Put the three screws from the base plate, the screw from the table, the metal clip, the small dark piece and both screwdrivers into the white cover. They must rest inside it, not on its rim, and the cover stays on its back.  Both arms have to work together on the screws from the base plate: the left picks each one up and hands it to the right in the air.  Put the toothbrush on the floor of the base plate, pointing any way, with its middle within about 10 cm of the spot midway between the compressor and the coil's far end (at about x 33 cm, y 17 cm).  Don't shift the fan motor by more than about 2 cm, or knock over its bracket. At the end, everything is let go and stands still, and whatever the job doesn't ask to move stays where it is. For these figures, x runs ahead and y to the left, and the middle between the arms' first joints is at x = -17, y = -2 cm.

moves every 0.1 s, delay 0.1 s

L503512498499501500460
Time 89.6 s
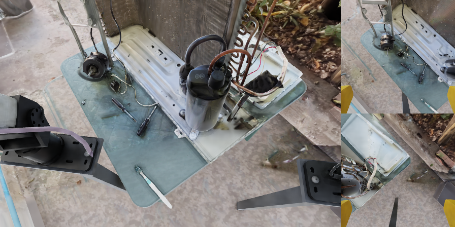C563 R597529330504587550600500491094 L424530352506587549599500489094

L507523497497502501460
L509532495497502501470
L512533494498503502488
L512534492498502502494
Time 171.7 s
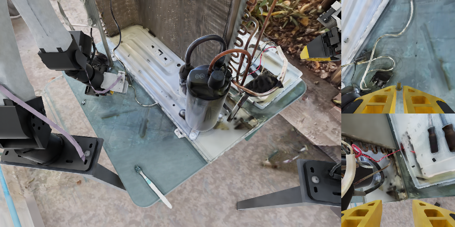C563 R588621354437575521577557529029 L437651352524594526480531407005

R477450485498513515500 L555459508513507486500
R469442482497515517500 L567449505516509483500
R465438483498516519500 L568445502516510481500
R458440481496515520500 L564443496515509481500
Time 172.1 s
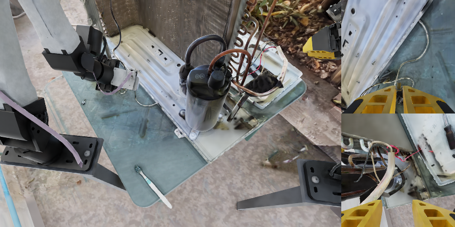C563 R582609349431568526572567516029 L451641353536586536476545414005

R454444480496515521500 L562442492514509481500
R452447479495515521500 L559440489513510482500
R451449477493515522500 L556438487513510482500
R455456479491514521500 L549442487512509483500
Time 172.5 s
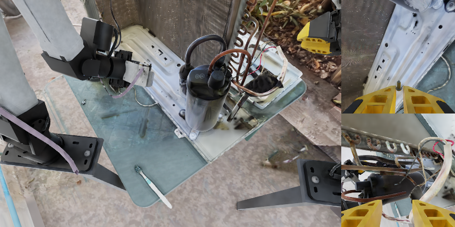C563 R568593343426557536562578506029 L468625351551574544476562425005

R461463480490513520500 L542447487511508485500
R465470480489512519500 L536453486509507487500
R476481483490509514500 L526464490507505490500
R476483483490508514500 L524463491507504490500
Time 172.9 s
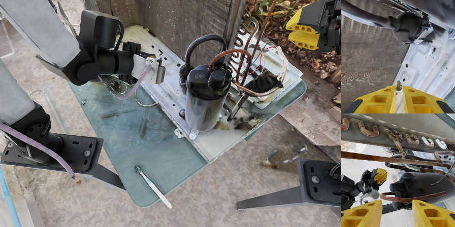C563 R556582339422546543550587497029 L480612347564562547478572435005

R474483484491509513500 L524460489508504491500
R469480481491509514500 L528452486510506489500
R479486486491509511500 L522462489508504491500
R480489487490510510500 L519465487506504492500
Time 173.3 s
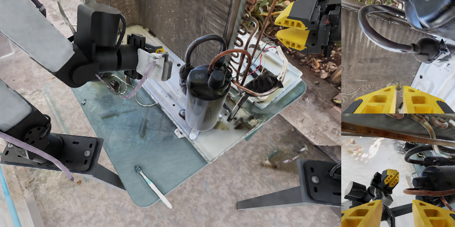C563 R546576335419538545539592491029 L487602344571552548481580442005

R477490488491511510500 L519464484506504493500
R472486486492512512500 L523454482509505490500
R484491491492511509500 L518463487507504492500
R485494492491512509500 L517466486506504492500
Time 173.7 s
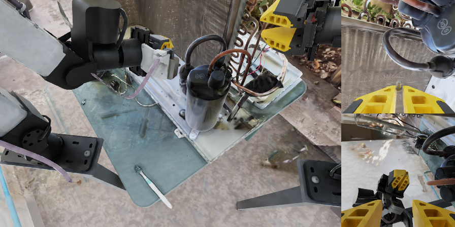C563 R537571331418532548528595485029 L493592340576544548483585449005

R480493492493513509500 L518464484506504492500
R473489489494513511500 L523454481508506490500
R485493495494513509500 L518461487507504492500
R489495498494515508500 L519459489507504491500
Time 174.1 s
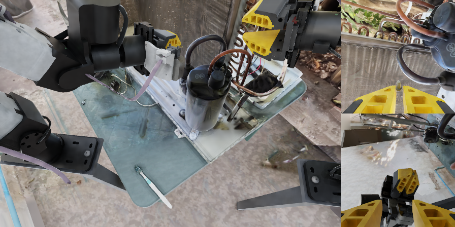C563 R526567326418527550519596478029 L497584335580538546485588455005

R488494498495515508500 L520457490508504491500
R485492496496513508500 L522452489509504489500
R490493499497513507500 L521453491508504489500
R495494501498512506500 L518459492507503491500
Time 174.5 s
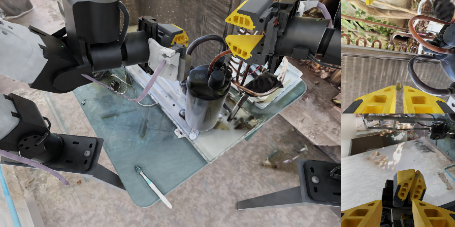C563 R518565324420525555510595472029 L501578332583532545487591460005

R497496502498511505500 L516462493506503492500
R498497503499510504500 L514464493506502492500
R499497503500508504500 L512466494505502492500
R499495503500507503500 L512467494505502492500
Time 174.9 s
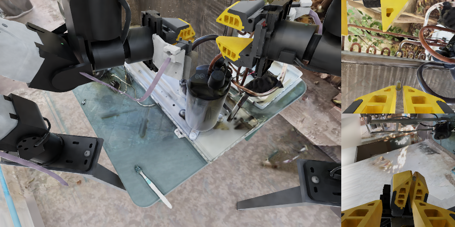C563 R514564323423523559503595468029 L504573330585528545489592463005

R499495502500506503500 L512466494505503492500
R498494501501506503500 L512466494505503492500
R498492502502506504500 L512466494505503492500
R500491503502505503500 L510469494505503493500
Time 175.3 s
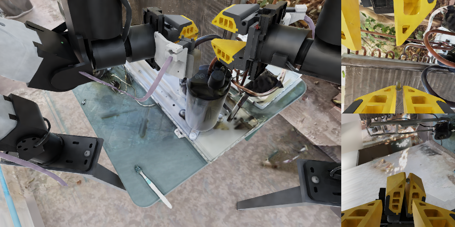C563 R513565322424523561502594466029 L505571330586526544490593465005

R502492504502504502500 L509471495504502494500
R503492503502504502500 L508473496504502494500
R502492503503503502500 L508473496504502494500
R502492503503502502500 L507474496504502494500
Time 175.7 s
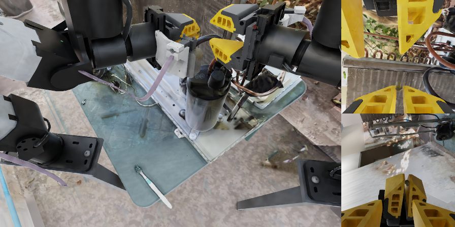C563 R512564322425523562500594466029 L506570329586525544490593465005

R503492503503502502500 L507474496504502494500
R503493502502502501500 L506478497504502495500
R502494501 L504488498502501497500
R502494501 L502496499
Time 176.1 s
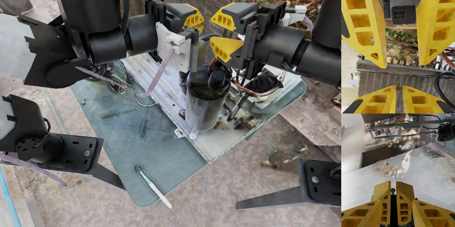C563 R513563323426521564499594467029 L508564329588519543495595468005

R501496500 L500499499
R500498500
hold
hold
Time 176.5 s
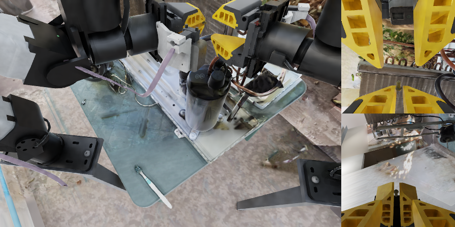C563 R513563323426520565498595468029 L508564328588519543495595469005

hold
R497500502
R495500504
R493501506
R493501506
R493501506
R493501506
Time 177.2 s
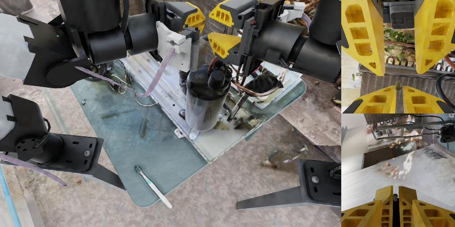C563 R512563324426520565498595468029 L508564328588519543495595469005

R494501506
R496501504
R497501502
R498500502
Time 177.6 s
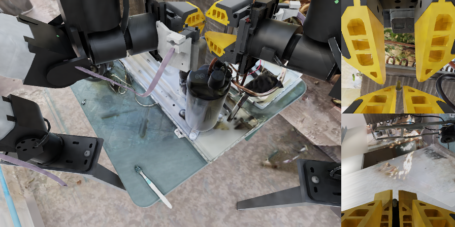C563 R510563325426520565498595468029 L508564329588519543495595469005

R498500502
R498500502
R498500501
R499500501500500500495
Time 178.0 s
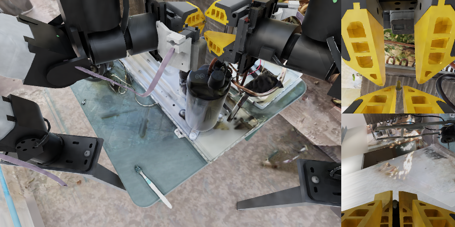C563 R510563326426520565498595468029 L508564329588519543495595469005

R499500500500500500495
R499500500500500500495
R500500500500500500495
R500500500500500500495
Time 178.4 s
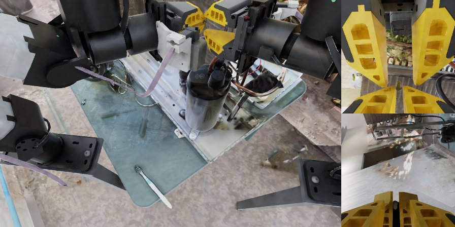C563 R510563326426520565498595468023 L508564329588519543495595469005

R500500500500500500495
R500500500500500500495
R500500500500500500495
R500500500500500500495
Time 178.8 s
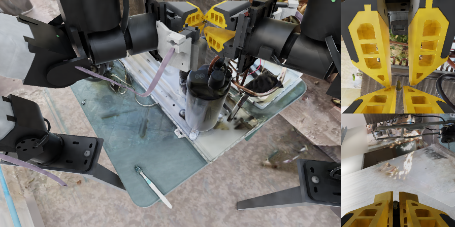C563 R510563326426520565498595468015 L508564329588519543495595469005

R500500500500500500495
R500500500500500500495
R500500500500500500495
R500500500500500500495
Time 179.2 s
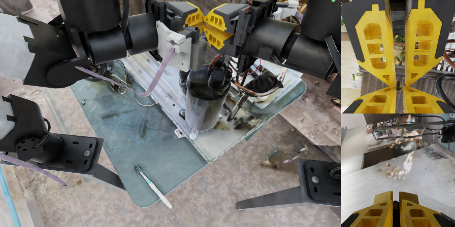C563 R510563326426520565498595468004 L508564329588519543495595469005

R500501499500500500495
hold
hold
hold
R500501499500500500508
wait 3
L500501500500500500514
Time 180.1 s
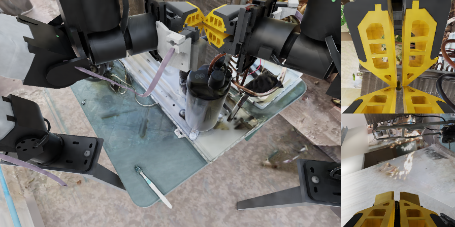C563 R510563326427520565498595468003 L508564329588519544495595469005

L500501500500500501514
R501503499 L501501500500500501508
R501503500
R501503500
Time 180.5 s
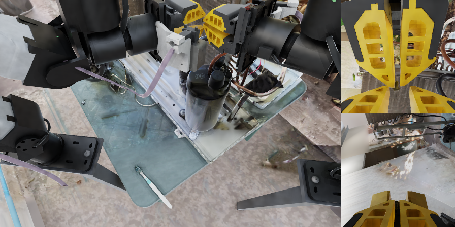C563 R510562326426519565497595469003 L508564328588519543495595469019

R501503500
R508501494 L490498497
R515500489 L479497493
R528497489501498498500 L467496496497495497500
R538494493502496496500 L461499503493491495500
R531496496503496496500 L469504507492491496500
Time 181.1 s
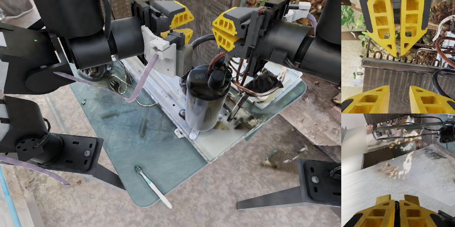C563 R518562324428522565499594467003 L499563326587519545496595468019

R527497501504492495500 L471506513489488495510
R529504507504489492500 L470510517487486495510
R526505507504489492500 L472511517487487495500
R522499505506486492500 L470510518487486494500
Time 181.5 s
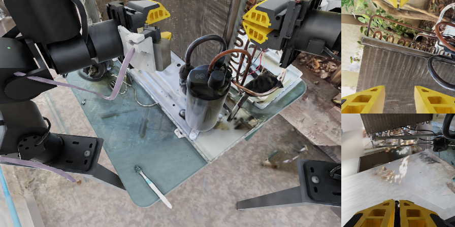C563 R528563327428526565504594467003 L491564328583520552503592461028

R523498507507485492500 L468512519486485494500
R521495509508487493500 L472511516487486494500
R520494510510486493500 L472511516487487494500
R523498511510485493500 L469512517486486493500
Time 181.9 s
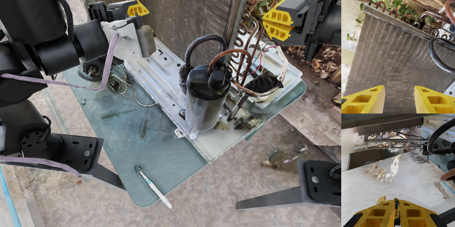C563 R539567332426532559515593467003 L481567334574523564515586451028

R521498511509487493500 L473512515487488494500
R521500511510486493500 L474511513487488493500
R523501513512486493500 L473513513486487493500
R522500513512488494500 L476511511487489493500
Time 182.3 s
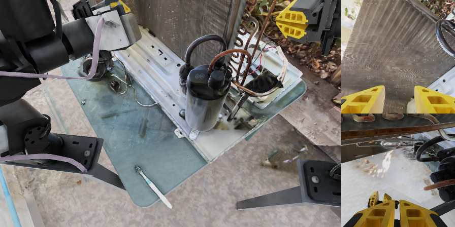C563 R547571336424537553522592469003 L472570339565527571526580446028

R522503513513487492500 L475513511487488492500
R524505515513487491500 L473514512486487492500
R522504515514489492500 L477514510488489493500
R522506516515488491500 L477515509488489492500
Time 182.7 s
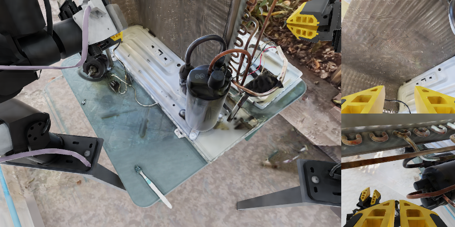C563 R555577340422541547531591472003 L463573343555532577538572442028

R524510517514487490500 L475517510486488492500
R522509517514488490500 L478518508486489493500
R524511517516488489500 L478519508486488493500
R525514518515488489500 L477517510487487492500
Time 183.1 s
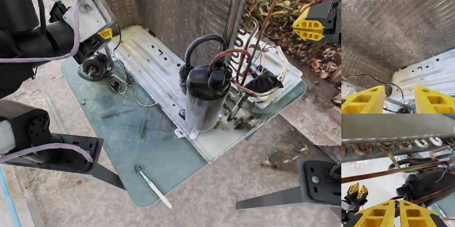C563 R562584344422547541542588479003 L455578347546538580549564441028

R524513517514490491500 L479516509488488493500
R524517517513490490500 L478516509488488492500
R526520517512489489500 L477514511488487492500
R524519517511491490500 L480511510490488492500
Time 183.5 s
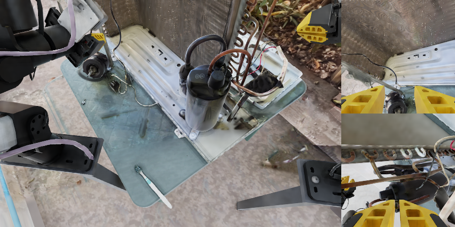C563 R569592349422551535552585491003 L446586349535549580562552441028

R525522516511491490500 L481509511491487492500
R525524516510491490500 L479507514492486491500
R523522515508492491500 L480504515493487492500
R523525514508492491500 L479504516493486492500
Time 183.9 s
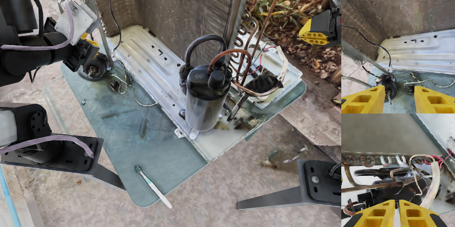C563 R575600353424556533559581500003 L440592350528557577571542443028

R524526515508492491500 L478505517493485492500
R523523513507493492500 L481503516495487493500
R523526512506493492500 L479506516494486493500
R524529513506493492500 L477508516493484493500
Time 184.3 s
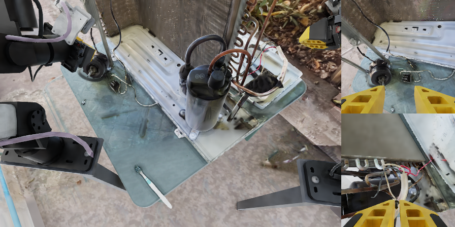C563 R580609357427561529566575508003 L434598351521565573580532448028

R521526512506494493500 L478506516494485494500
R521528510505494492500 L477508516494484495500
R522530512506493491500 L475511517493482495500
R521526512505493493500 L477510515494484495500
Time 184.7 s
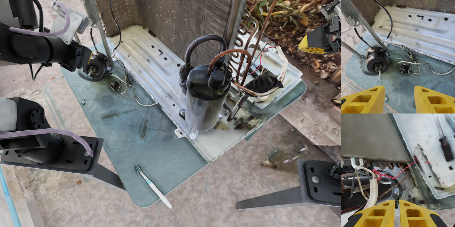C563 R585618360430566527571569515003 L429604353515572567587522456028

R522530511505493492500 L476512514494483495500
R523532512506492491500 L474515515493482495500
R520528510505493492500 L477513514494483496500
R519531508505492491500 L476516513493482496500
